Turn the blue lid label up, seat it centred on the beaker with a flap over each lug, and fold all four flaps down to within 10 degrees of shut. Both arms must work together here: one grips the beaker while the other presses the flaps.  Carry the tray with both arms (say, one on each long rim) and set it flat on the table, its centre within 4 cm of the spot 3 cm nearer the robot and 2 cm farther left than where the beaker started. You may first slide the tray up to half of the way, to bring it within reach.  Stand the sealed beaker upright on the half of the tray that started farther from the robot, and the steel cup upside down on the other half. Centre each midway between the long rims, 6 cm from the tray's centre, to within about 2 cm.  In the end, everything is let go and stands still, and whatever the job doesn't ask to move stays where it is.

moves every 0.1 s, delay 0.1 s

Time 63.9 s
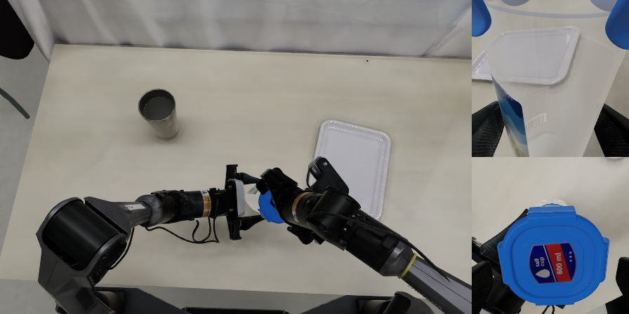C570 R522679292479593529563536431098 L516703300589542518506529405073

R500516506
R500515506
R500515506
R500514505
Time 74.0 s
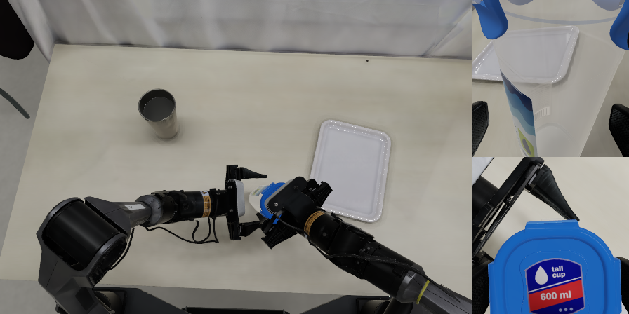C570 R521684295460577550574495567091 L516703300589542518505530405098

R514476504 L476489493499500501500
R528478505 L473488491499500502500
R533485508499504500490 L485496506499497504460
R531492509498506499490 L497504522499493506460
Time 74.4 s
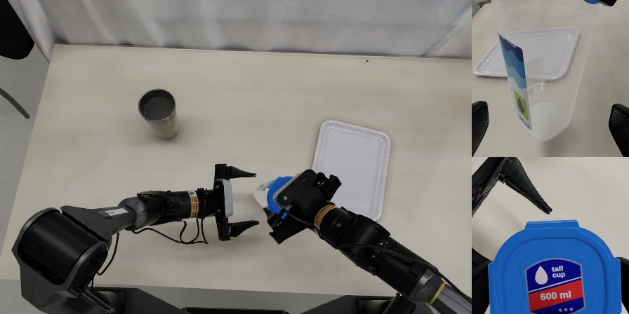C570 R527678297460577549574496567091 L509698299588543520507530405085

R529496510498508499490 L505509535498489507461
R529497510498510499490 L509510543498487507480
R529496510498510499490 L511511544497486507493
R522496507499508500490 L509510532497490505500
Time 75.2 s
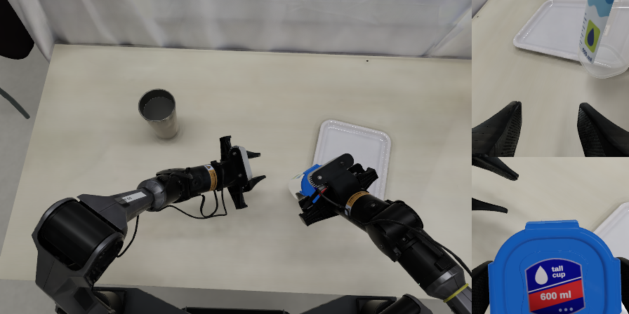C570 R545679303475582552585494552091 L515703323574554539527529408046

R538498503496513499490 L515509542494481505500
R532496502497511500490 L512508534494484503500
R534496500497511500490 L513508531493483503500
R538496499497512499490 L514508531492481502500
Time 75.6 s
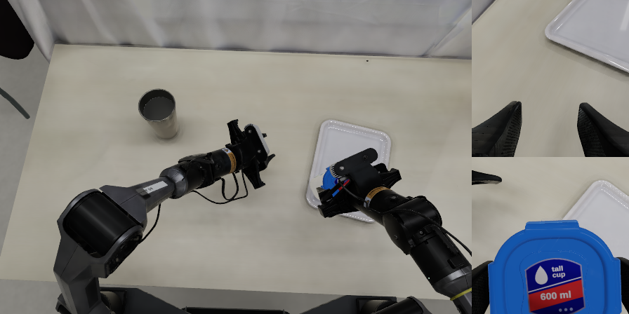C570 R556680304482584551591494542091 L519704334565559548541526413046

R530496498498510500490 L512506523493484502500
R531497495497511500490 L513507519492484501500
R535497494497513500490 L515508519490482501500
R529497494497510501490 L513507514492486500500
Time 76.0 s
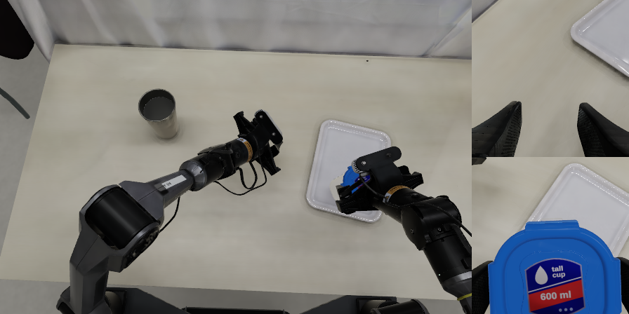C570 R569680304491587549596493529091 L524706343552565555559520422046

R530497491497511501490 L514508510490485500500
R533496488496512501490 L516509508489483500500
R526496490497510501490 L514507505491487500500
R527496487497511501490 L516508500489486499500
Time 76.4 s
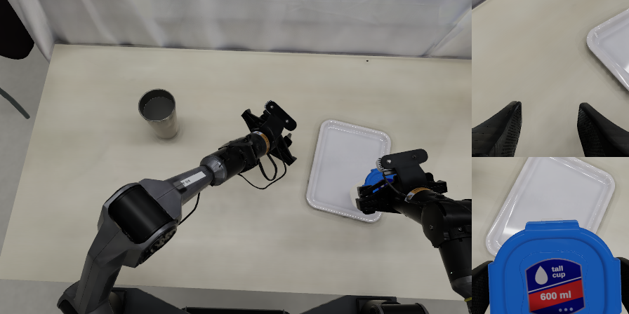C570 R579680301498589545598494517091 L529708346543570557571513431046

R531496484497513502490 L518509498487484499500
R523496487498510502490 L514508497489487499500
R523496484497511502490 L516509491488487499500
R526496481497513503490 L520511487486486499500
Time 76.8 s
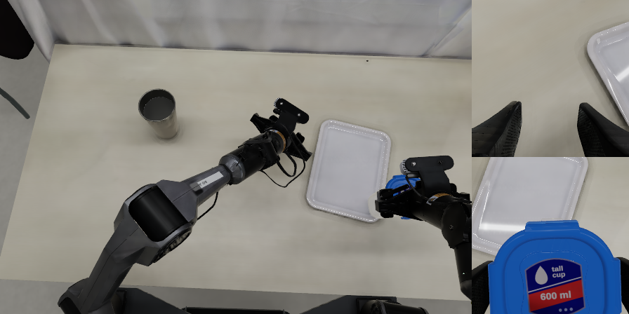C570 R588680297503591542600495506091 L534710346535576554581504442046

R531496475496515504490 L524513479483484499500
R530496472496516504490 L527513471481483499500
R525497471497515504490 L526513465480485500500
R522497471497515504490 L524513461479486500500
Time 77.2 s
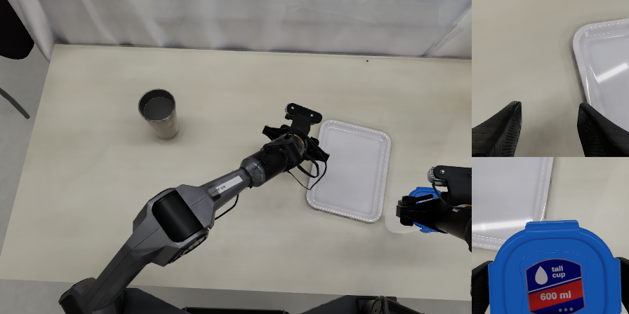C570 R599680289507593536599497487091 L543713339527585545590493458046

R514497478498511504490 L516510469484490501500
R507505484499507504490 L513508470486492501500
R503510489500505503490 L511507472488494501500
R501513491501504502490 L511506473489495501500
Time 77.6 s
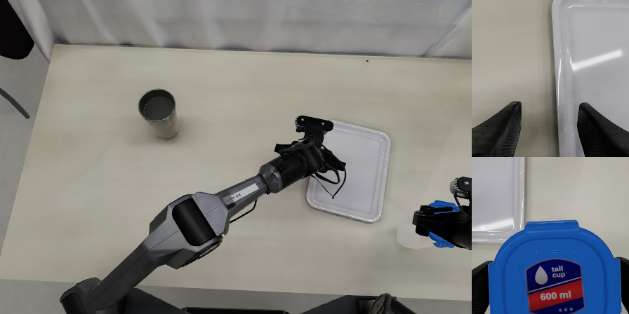C570 R604681283508594533597500477091 L548715329523592533594488469046

R500513493501504502490 L510505475491496501500
R501510495501503501490 L508505479492497502500
R500506497 L505504487495498501500
R499506499 L502503492497499501500
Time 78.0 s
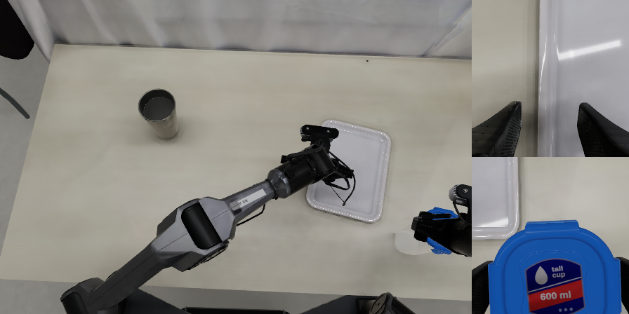C570 R604685281508595532597500475091 L551716323521594527596486474046

R498508499 L501502496
R497509499 L500502497
R497510500 L500502498
R498508500 L500502498
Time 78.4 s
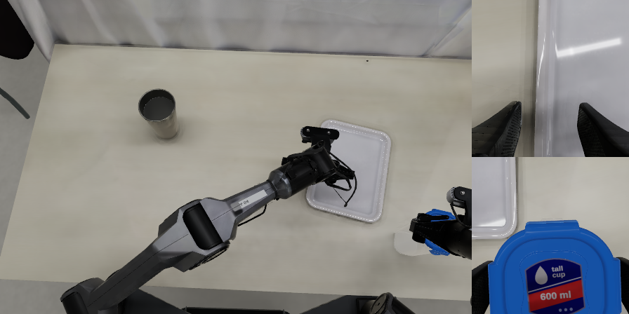C570 R605687281509594532597500475091 L551716322521594526596486475046

R498507500 L501501498
R497507500 L501501498
R497506500
R498504500
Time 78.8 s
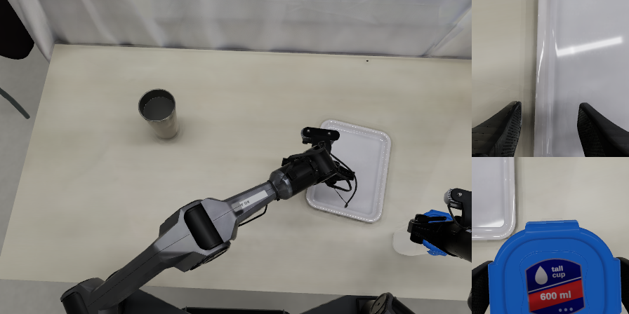C570 R605689281509594532597499475091 L551717322520595525596486475046

R497503500
R497502500
R497502500
R497502500
R498502499
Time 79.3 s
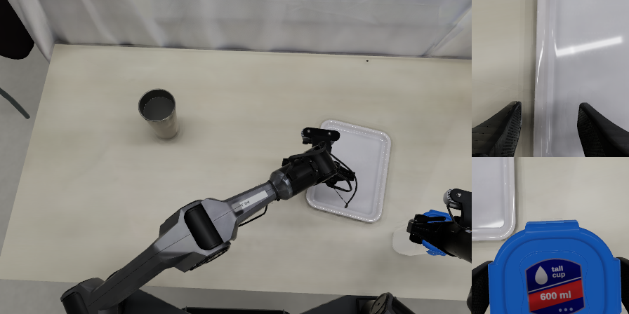C570 R604689281509594533597500475091 L551717321520595525596486475046

R499502500
R499501500
hold
hold
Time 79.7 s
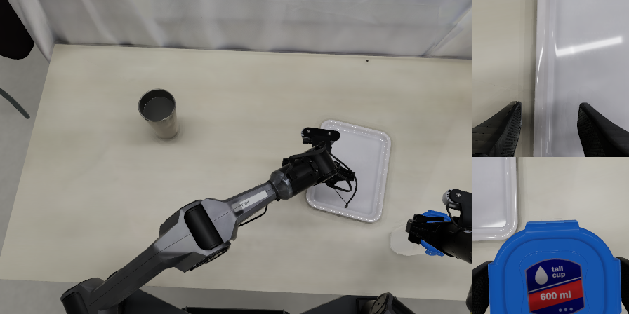C570 R604690281508594533597501474091 L551717321520595525596486475046

R500500500500500500514
R500500500500500500509
R500500500500500500507
hold
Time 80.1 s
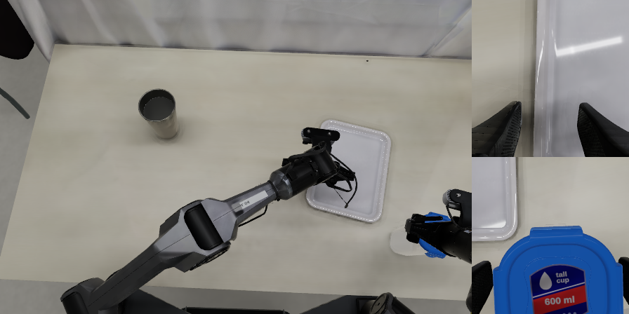C570 R604690281508594533597501474098 L551717321520595525596486475046

hold
hold
R500491499
R500482499
R501472502
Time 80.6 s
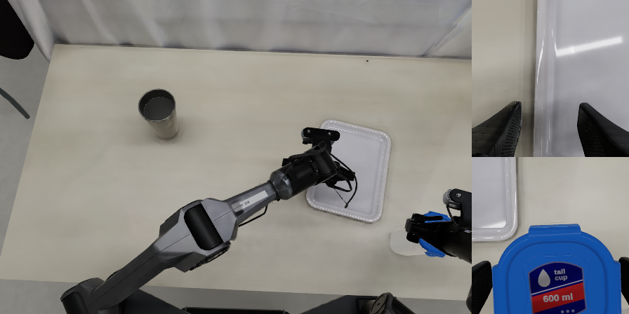C570 R604689281508594533597501474098 L551717321520595525596486475046

R501467505499500502500
R504478517497500504500
R505492529494499506500
R506503533493499507500
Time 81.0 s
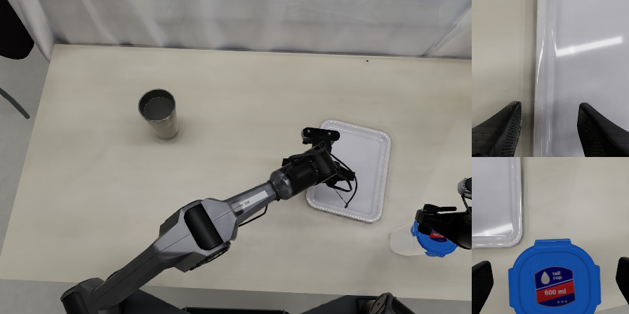C570 R606679286506594533597503474098 L551717321520595525596486475046

R504510535493499507500
R503515536492499506500
R502515536493499505500
R501518536494499504460
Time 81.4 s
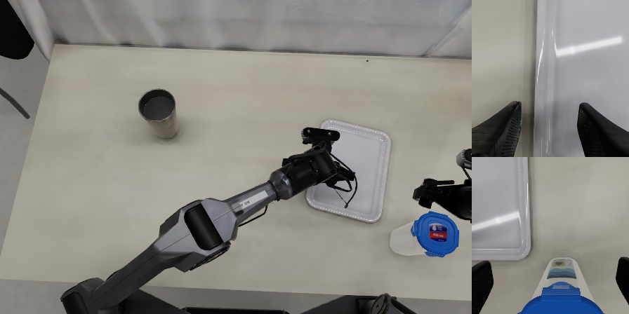C570 R607685298496597524596510474098 L551717321520595525596486475046

R500521536494499503460
R499521534494499503461
R497523533494499503480
R495525533494499502493
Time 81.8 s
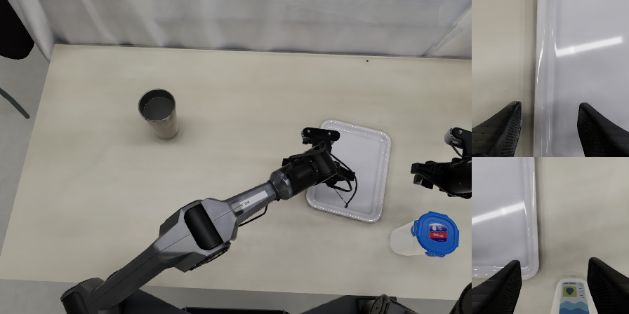C570 R606692309491598517596513474046 L551717321520595525596486475046

R494525531495499502500
R492528529495499501500
R492528527495499501500
R492527525495499501500
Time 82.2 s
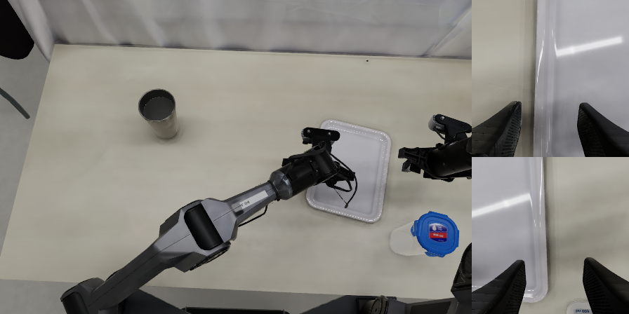C570 R604700318488599512595515474045 L551717321520595525596486475046

R494519518496499501500
R495516514497499500500
R495514512497499500500
R495514511
